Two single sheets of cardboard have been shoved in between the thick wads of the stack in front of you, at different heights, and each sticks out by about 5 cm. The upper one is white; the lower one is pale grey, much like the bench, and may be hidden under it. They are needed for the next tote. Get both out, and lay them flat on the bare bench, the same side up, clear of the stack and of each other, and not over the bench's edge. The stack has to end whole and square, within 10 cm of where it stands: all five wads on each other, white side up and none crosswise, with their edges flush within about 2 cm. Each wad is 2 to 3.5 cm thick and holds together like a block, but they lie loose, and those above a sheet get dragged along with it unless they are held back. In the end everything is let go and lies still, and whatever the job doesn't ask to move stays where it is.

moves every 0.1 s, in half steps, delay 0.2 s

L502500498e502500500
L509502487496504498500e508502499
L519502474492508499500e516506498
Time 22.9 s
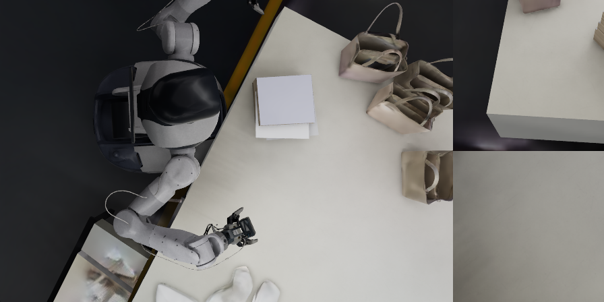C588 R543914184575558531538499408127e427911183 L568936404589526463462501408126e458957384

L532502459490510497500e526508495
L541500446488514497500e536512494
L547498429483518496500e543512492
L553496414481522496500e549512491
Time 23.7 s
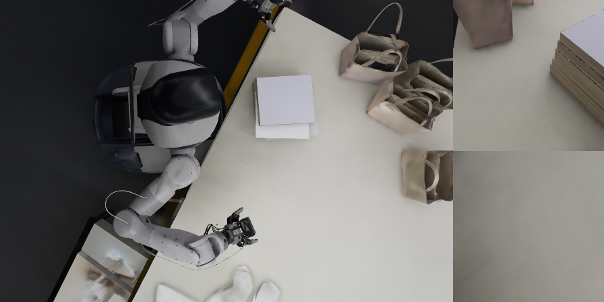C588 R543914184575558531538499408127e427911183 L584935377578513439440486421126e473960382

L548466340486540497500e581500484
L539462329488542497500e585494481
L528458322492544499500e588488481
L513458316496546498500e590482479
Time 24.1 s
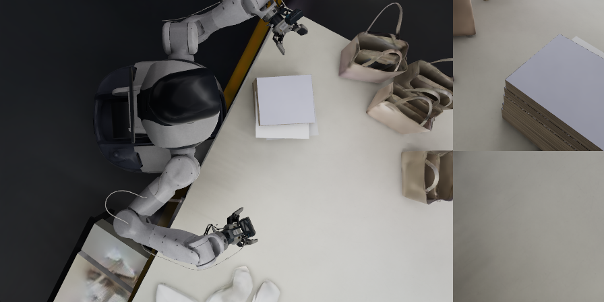C588 R543914184575558531538499408127e427911183 L594929346559505419422480441126e489960379

L497460311500548498500e590476479
L480464311506550499500e590468477
L467472314512548501500e590460477
L455482322518546498500e588454477
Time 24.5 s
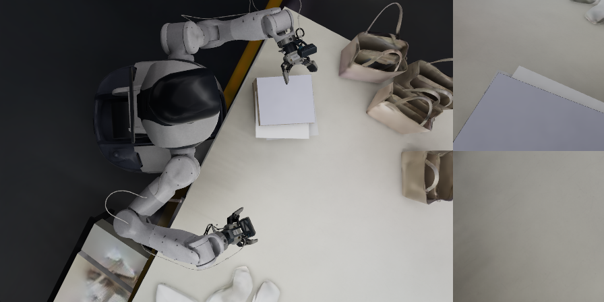C588 R543914184575558531538499408127e427911183 L593921309530504405407480470126e506955375

L443496333522546498500e584448475
L434510348528542497500e580444476
L432528366534538497500e574438476
L432542384538536496500e568434475
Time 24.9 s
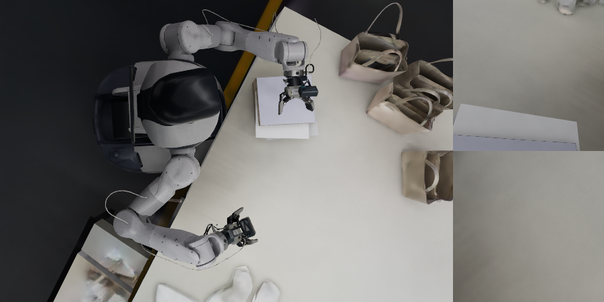C588 R543914184575558531538499408127e427911183 L581921273496522402401483500126e524944370

L438556406542530494500e562430476
L446568427543526492500e556428476
L456576448545522491500e550428477
L471582469547516489500e544428477
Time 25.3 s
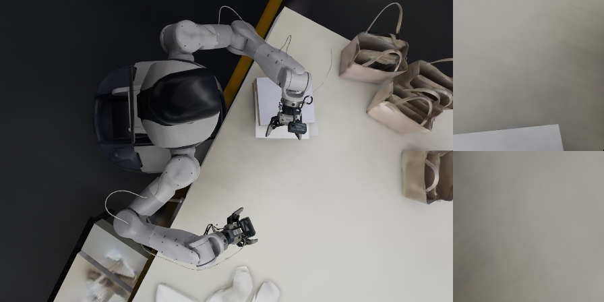C588 R543914184575558531538499408127e427911183 L570931257480545413402484514126e535932366

L485582488545512487500e536428480
L499580506545508485500e530428483
L512576521545504485500e526432481
L521568530543502486500e520434482
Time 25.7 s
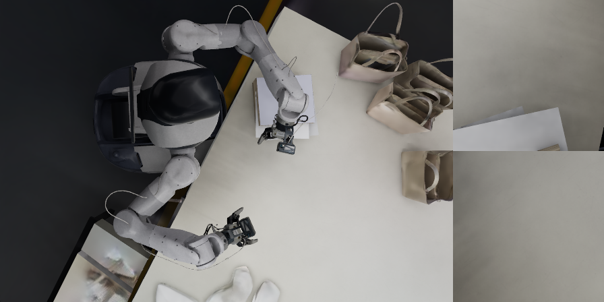C588 R543914184575558531538499408127e427911183 L567949255478574436403487518126e543917362

L530560537539500484500e516438484
L539550544535498484500e513444487
L539538546531498485500e509450489
L539530544527496487500e507456489
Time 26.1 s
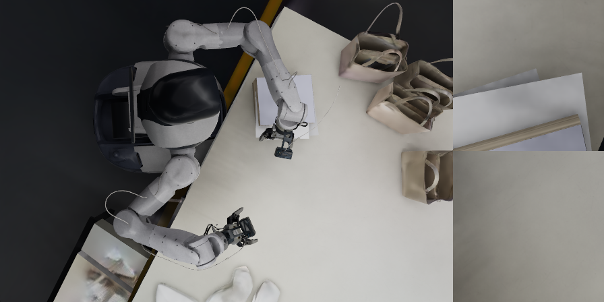C588 R543914184575558531538499408127e427911183 L572959261486588456402492516126e546906359

L536522538523496490500e505464489
L532516535519496490500e503470492
L523508526513498493500e502478496
L514504515508498495500e502488498
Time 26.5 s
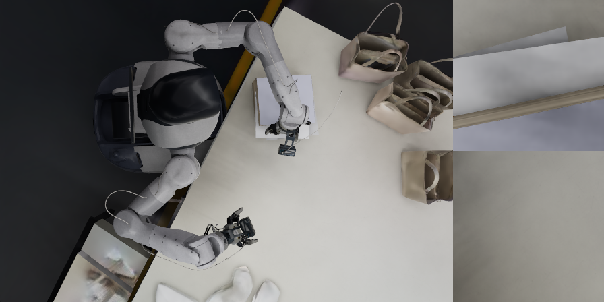C588 R543914184575558531538499408127e427911183 L579964270494596471401498512126e548899358

L507502505e500494498
hold
hold
hold
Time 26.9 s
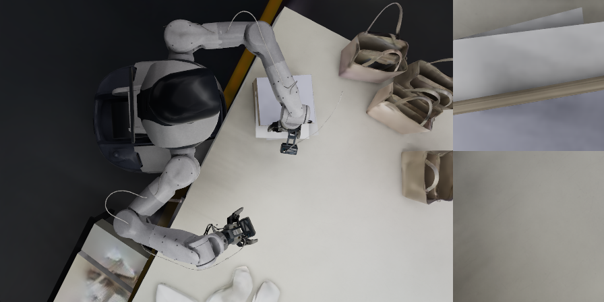C588 R543914184575558531539499408127e428911182 L581965272496596473401499511126e548897357

hold
R504500504502498500500e504498496
R516504516510492503500e516492484
R534510533521484506500e535482466
R547516547531478511500e554474454
R558524558540474516500e573472444
R567534567548472521500e590472440
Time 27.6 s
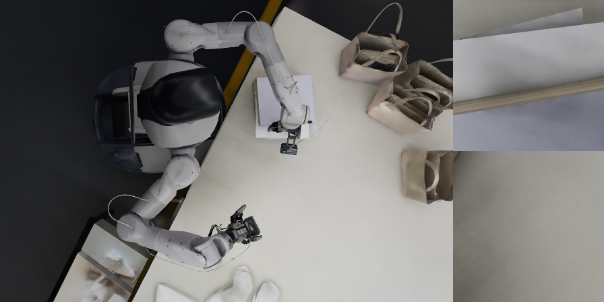C588 R548915190569556546547513413127e435908177 L581965272496596473401499511126e548897357

R574544577555472526500e609478443
R579558582558476532500e621488449
R581572586558480538500e633498460
R579588588559484542500e640512473
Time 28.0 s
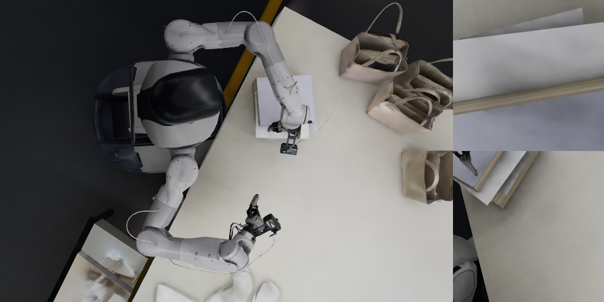C588 R565923209547538580556557440127e458905166 L581965272496596473401499511126e548897357

R574604589557488546500e639528488
R566618592551492549500e635542502
R558628593545496550500e624550515
R545632590539498546500e609560527
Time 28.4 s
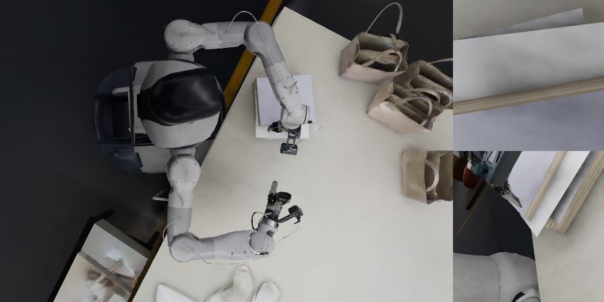C588 R580941227532514594536590474127e484911164 L581965272496596473401499511126e548897357

R531632583531500543500e590562535
R520620574524502540500e572558537
R511602563519504532500e554550535
R503578550512502523500e537538528
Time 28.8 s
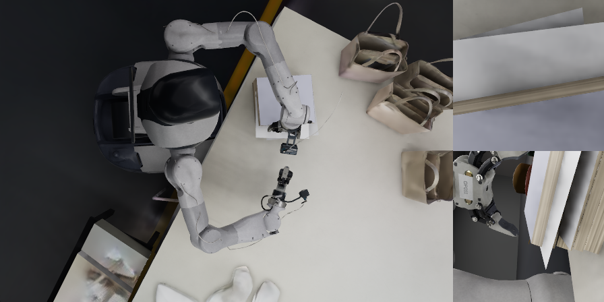C588 R587962242530502595511599494127e500920169 L581965272496596473401499511126e548897357

R499548530506500516500e520524518
R499520510503500506500e507510507
R500504500
hold
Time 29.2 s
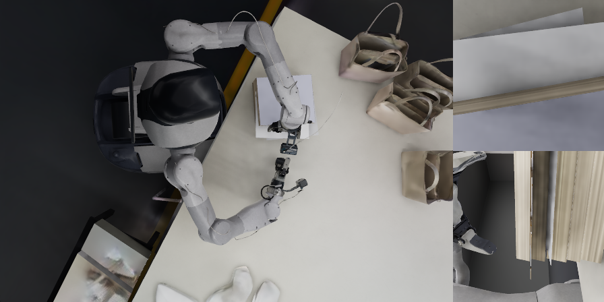C588 R587973249531500595500600500127e507926173 L581965272496596473401499511126e548897357

hold
hold
R501502506500500500460 L500512500
R501502510500500500460 L500524500
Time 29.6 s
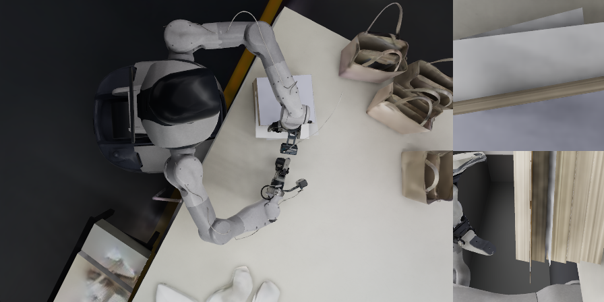C588 R587973249531500595500600500127e507926173 L581965272496596473401499511126e548897357

R501500514500500500460 L498532500
R501500514500500500460 L498532500
R501500512500500500460 L498524500e500498496
R502500518500500500460 L499524506e500496502
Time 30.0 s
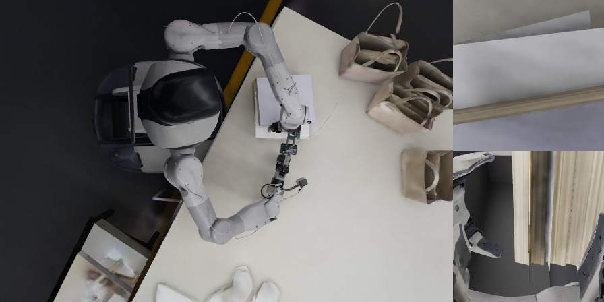C588 R588973251531500595500600500061e507926174 L581970271496596473401499511126e548899357

R505500526500500500468 L501524512
R505498532500498500481 L502528516
R505498526500498500493 L499524514
R505498526 L497514508
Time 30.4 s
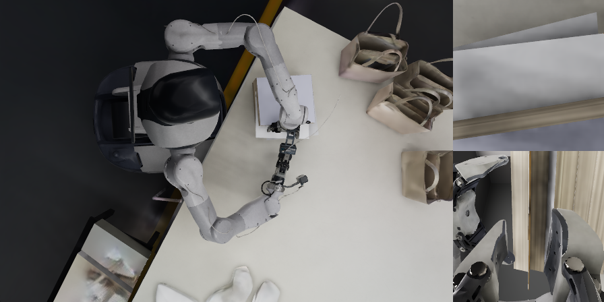C588 R589973255531500595500600500022e508927174 L581974272497596473401500511126e548899357

R505500526 L496504502
R503498528
R502500524
R502500516
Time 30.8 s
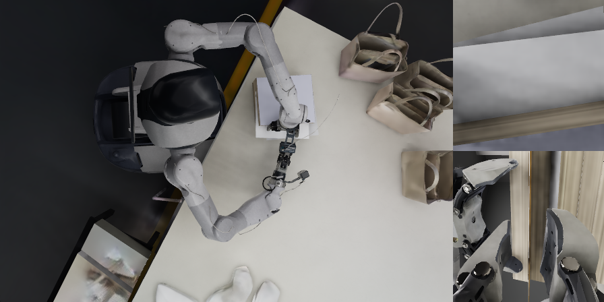C588 R590973260531500595500600500021e510928176 L581976273496596473401499511126e547900358

R501500514
R502500516
R500498520
R500498518
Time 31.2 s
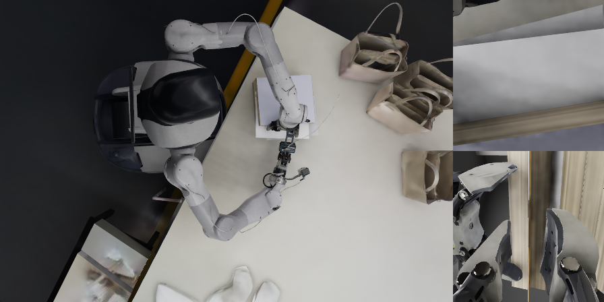C588 R590973263531500595500600500021e511928176 L581976273496596473401499511126e547900358

R500500516
R499500512
R499500510
R499500510
